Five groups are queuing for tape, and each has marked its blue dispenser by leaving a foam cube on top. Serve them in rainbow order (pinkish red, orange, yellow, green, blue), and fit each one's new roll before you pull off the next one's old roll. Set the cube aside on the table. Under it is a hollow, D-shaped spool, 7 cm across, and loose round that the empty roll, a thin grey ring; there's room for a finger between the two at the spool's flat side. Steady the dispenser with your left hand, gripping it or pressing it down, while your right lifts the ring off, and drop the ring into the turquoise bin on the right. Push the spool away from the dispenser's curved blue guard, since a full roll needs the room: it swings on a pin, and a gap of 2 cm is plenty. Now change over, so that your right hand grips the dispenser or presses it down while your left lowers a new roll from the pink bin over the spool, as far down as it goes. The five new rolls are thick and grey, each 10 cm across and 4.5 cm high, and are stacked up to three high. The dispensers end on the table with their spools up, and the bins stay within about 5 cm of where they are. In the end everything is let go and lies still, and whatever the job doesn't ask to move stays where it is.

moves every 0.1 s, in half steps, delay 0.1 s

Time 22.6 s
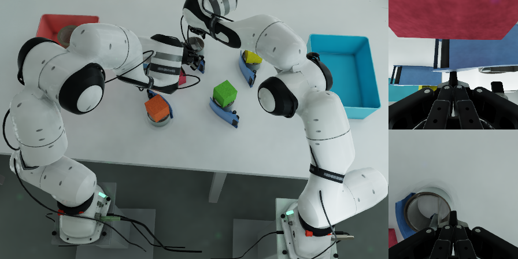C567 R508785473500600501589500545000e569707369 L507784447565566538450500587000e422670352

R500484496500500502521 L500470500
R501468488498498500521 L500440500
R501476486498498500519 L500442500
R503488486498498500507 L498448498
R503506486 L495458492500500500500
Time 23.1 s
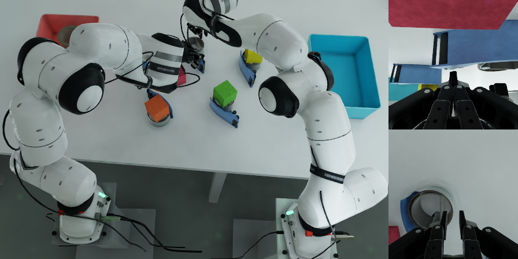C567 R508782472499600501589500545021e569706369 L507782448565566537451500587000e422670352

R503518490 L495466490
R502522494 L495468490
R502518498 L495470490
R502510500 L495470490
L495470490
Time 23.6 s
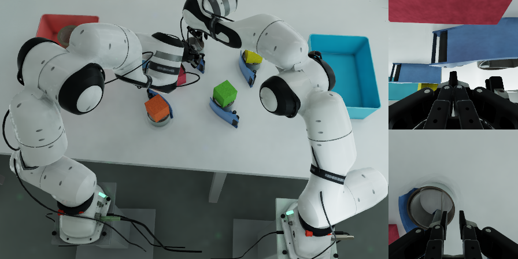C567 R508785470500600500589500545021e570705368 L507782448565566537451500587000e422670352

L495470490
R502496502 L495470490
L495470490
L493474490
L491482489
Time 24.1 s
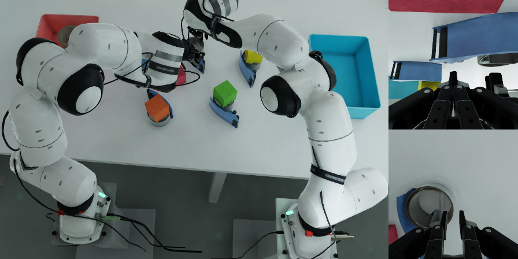C567 R508785470500600500589500545021e570704368 L508780448565566537451499587000e422669351

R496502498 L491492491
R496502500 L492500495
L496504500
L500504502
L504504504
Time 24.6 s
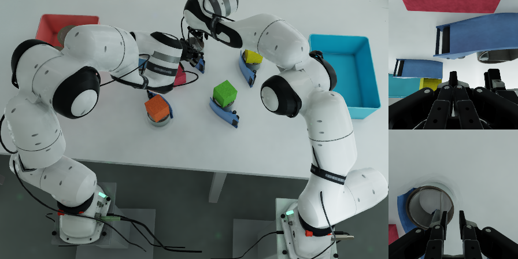C567 R508785470500600500589500545021e570704368 L506778447565567537451499587000e421667349

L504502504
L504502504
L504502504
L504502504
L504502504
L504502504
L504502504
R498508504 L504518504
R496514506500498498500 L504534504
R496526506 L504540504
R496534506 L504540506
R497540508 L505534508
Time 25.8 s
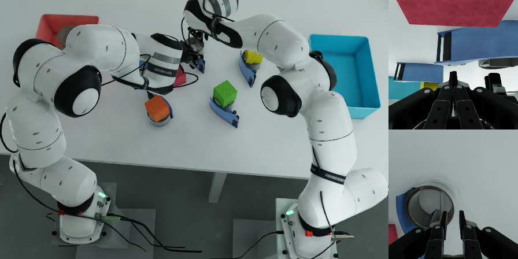C567 R508786470500600499589501546021e570704369 L506781446564568536451500587000e421668350

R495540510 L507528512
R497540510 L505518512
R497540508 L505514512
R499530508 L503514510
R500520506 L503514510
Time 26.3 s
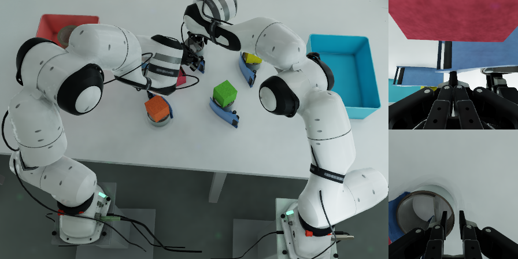C567 R508793470499600499589501546021e570707370 L506784446565567536451501587000e422669352

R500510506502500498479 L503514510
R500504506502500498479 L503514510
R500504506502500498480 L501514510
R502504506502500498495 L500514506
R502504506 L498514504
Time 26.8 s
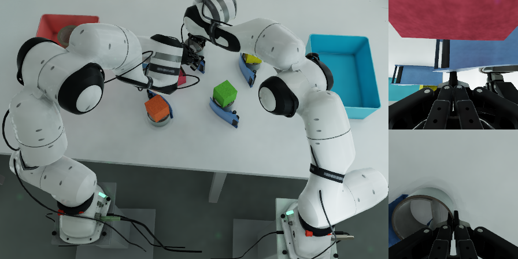C567 R508794470499600499589502546005e570708370 L507783447566566537451500587000e422670352

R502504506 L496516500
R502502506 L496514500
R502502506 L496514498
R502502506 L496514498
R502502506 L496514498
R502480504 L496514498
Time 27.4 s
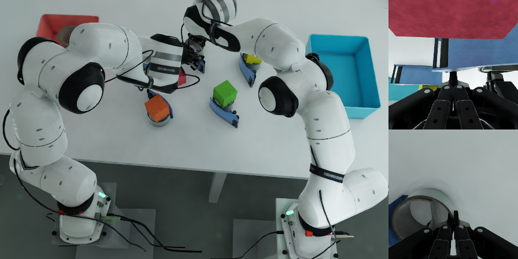C567 R508794470499600499589502546005e570708370 L507784447566566537451500587000e422670353

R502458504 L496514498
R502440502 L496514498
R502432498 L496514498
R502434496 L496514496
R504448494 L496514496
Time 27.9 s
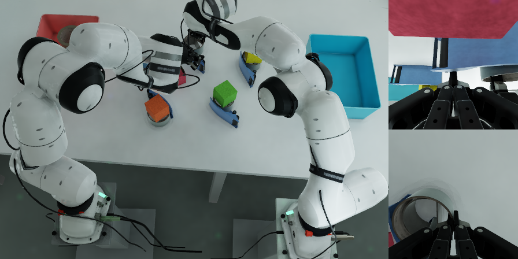C567 R507789472499600500589501546005e569708370 L507783447566565537451500587000e422670353

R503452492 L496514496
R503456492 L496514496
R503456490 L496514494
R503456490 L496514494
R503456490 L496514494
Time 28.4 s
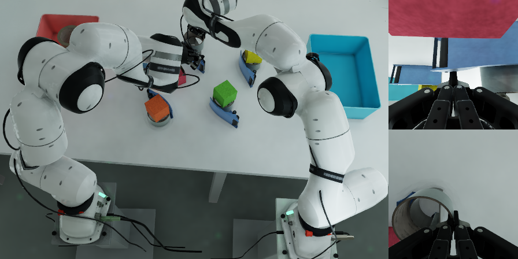C567 R507784472499600500589501545005e569708370 L507783448566565537451500587000e422670353

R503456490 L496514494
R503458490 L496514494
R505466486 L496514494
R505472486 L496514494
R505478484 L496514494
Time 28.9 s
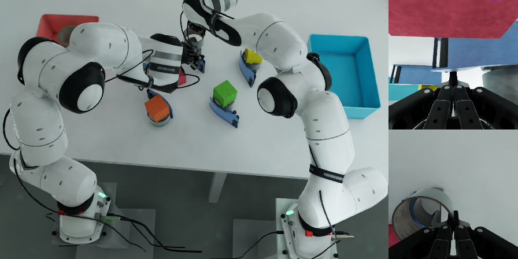C567 R507780473499600500589501545005e569708369 L507784448566565537451500587000e422670353

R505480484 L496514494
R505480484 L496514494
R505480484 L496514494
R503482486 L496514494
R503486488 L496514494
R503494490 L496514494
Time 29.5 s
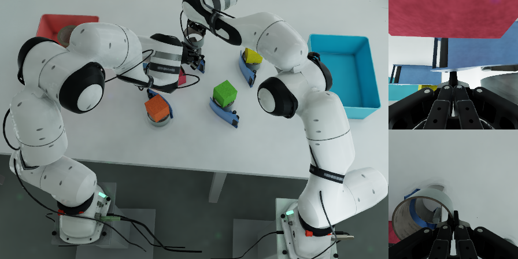C567 R507778472500600500589500546005e569707369 L507784448566565537451500587000e422670353

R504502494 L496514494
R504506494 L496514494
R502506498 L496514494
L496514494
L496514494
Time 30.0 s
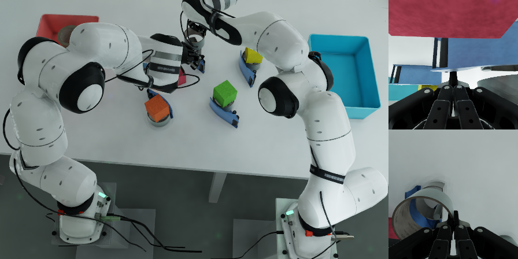C567 R508778470501600499589500546005e569706368 L507784448566565537451500587000e422670353

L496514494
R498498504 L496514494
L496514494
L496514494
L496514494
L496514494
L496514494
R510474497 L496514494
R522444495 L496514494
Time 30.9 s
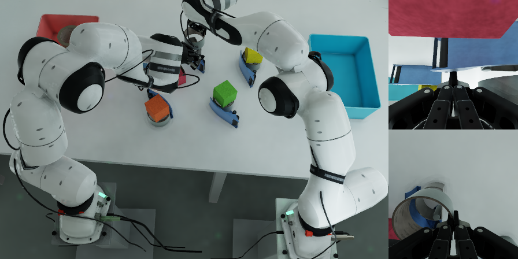C567 R508777471500600500589500546005e570705368 L507784448566565537451500587000e422670353

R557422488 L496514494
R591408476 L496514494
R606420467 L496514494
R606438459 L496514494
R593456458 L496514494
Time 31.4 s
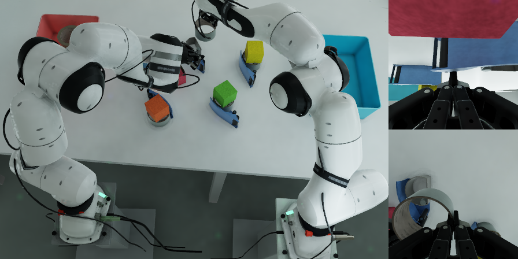C567 R521764472501600502589498546005e576694365 L507784448566565537451500587000e422670353

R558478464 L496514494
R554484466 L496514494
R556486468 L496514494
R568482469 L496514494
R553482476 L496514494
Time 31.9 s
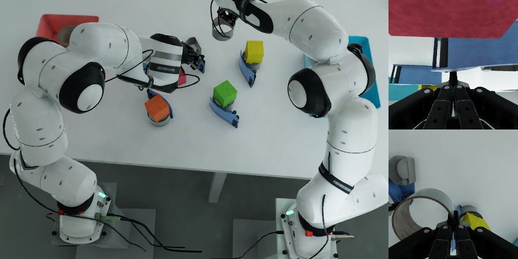C567 R536759467502600500589498546005e584682358 L507784448566565537451500587000e422670353

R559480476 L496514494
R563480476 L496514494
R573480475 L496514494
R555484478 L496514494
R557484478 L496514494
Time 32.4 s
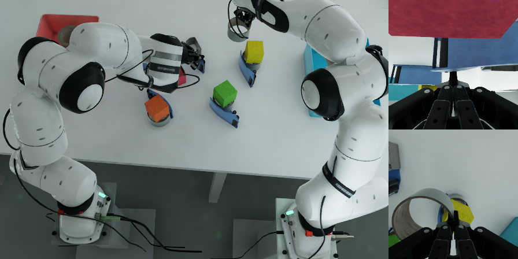C567 R550756464502600500589498546005e590675353 L507784448566565537451500587000e422670353

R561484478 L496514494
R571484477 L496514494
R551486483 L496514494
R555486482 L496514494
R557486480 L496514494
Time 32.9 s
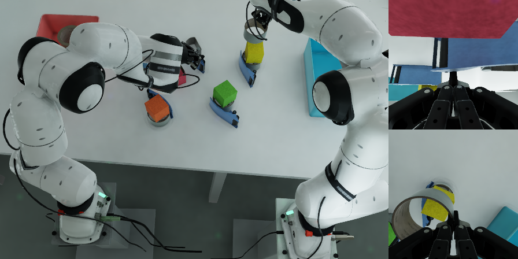C567 R565754461502600499589498546005e594670347 L507784448566565537451500587000e422670353

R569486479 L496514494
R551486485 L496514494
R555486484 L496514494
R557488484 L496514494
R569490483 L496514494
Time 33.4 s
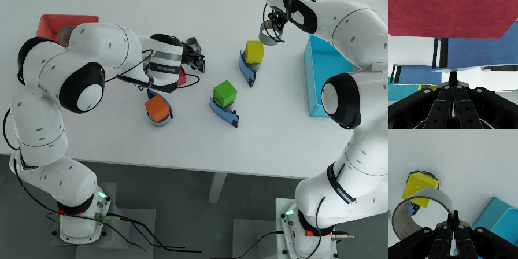C567 R578753458502600499589498546005e598667342 L507784448566565537451500587000e422670353

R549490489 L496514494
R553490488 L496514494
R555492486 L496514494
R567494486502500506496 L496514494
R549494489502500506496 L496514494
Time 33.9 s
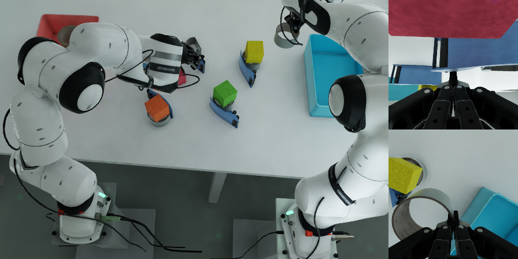C567 R593753455502600499589499545005e601664338 L507784448566565537451500587000e422670353

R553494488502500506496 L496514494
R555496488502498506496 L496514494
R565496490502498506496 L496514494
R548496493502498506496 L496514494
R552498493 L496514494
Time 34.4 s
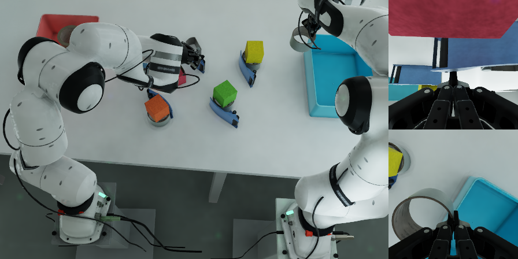C567 R607754452502600499589499545005e603663335 L507784448566565537451500587000e422670353

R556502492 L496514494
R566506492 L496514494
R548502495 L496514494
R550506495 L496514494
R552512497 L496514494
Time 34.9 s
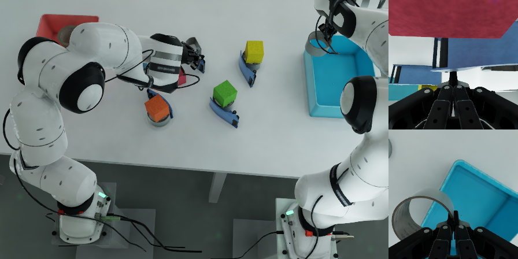C567 R621756449502600498589499545005e606662334 L507784448566565537451500587000e422670353

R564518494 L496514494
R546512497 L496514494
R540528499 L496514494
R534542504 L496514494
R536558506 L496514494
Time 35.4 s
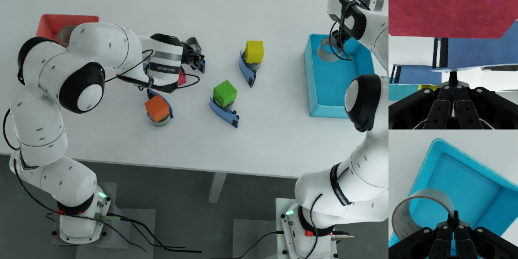C567 R633761446502600499589499545005e608662334 L507784448566565537451500587000e422670353

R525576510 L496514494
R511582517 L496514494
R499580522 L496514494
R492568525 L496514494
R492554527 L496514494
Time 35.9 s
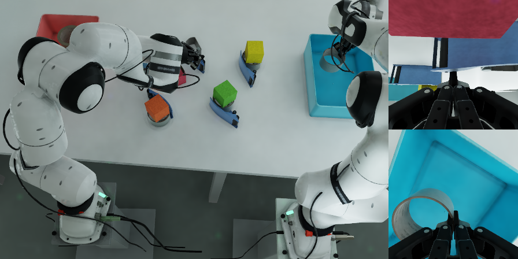C567 R638774443502600499589499545005e610664336 L507784448566565537451500587000e422670353

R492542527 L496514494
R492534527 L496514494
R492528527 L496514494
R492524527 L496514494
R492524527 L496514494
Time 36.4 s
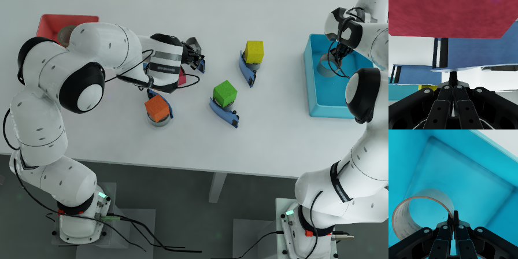C567 R638781443502600499589499545005e610665339 L507784448566565537451500587000e422670353

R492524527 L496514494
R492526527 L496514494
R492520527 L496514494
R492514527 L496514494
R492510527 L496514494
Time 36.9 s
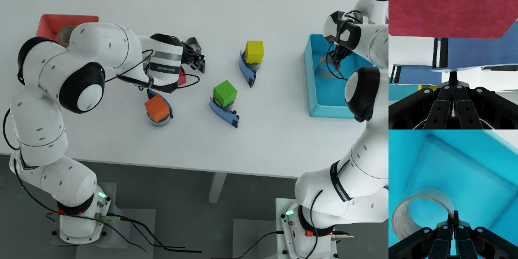C567 R638784443502600499589499545005e611666340 L507784448566565537451500587000e422670353

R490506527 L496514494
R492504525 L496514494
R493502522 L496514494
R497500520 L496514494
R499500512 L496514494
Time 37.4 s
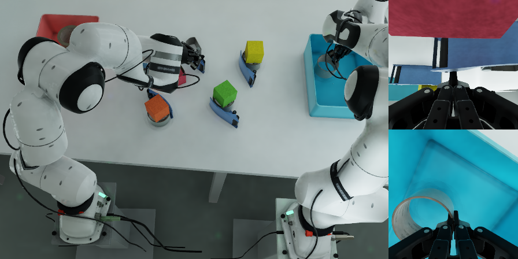C567 R637785446500600500589500546005e611667342 L507784448566565537451500587000e422670353

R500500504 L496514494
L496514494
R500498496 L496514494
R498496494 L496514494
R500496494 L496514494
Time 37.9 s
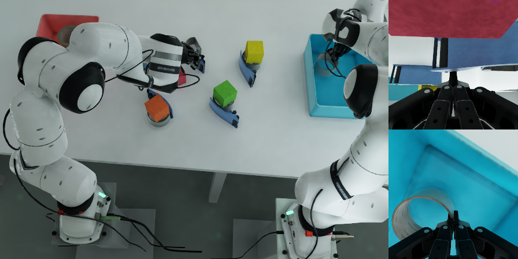C567 R637786447500600500589500546005e611668343 L507784448566565537451500587000e422670353

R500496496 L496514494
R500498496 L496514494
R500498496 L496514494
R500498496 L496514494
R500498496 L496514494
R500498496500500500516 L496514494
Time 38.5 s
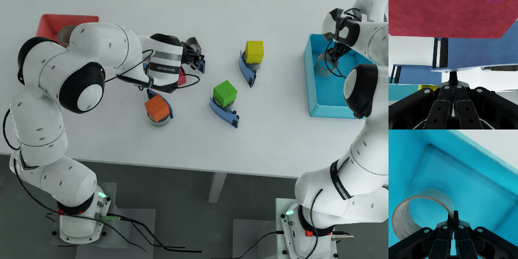C567 R637786447500600500589501546005e611668343 L507784448566565537451500587000e422670353

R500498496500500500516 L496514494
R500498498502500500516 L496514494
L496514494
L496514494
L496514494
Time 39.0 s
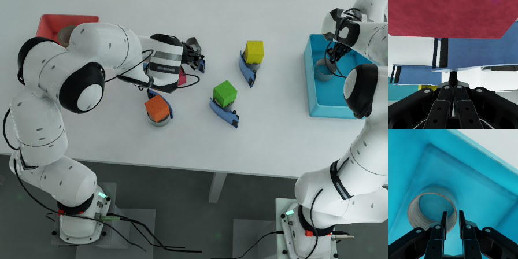C567 R637786447500600500589501546020e611668343 L507784448566565537451500587000e422670353

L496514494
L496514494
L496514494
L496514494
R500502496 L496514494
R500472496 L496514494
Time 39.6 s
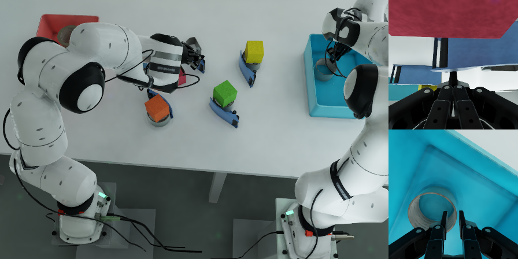C567 R637785447500600500589500546020e611667342 L507784448566565537451500587000e422670353

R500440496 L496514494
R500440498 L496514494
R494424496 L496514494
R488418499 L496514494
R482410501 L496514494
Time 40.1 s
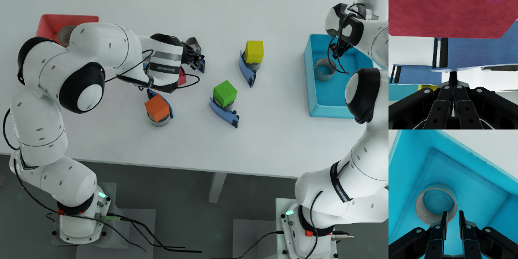C567 R637777447500600502589499546020e610665338 L507784448566565537451500587000e422670353

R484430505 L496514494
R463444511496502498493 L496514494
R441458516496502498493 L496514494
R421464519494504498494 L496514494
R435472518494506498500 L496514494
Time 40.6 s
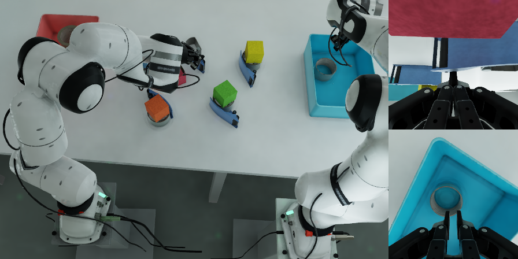C567 R631765447499600502588500548013e608662333 L507784448566565537451500587000e422670353

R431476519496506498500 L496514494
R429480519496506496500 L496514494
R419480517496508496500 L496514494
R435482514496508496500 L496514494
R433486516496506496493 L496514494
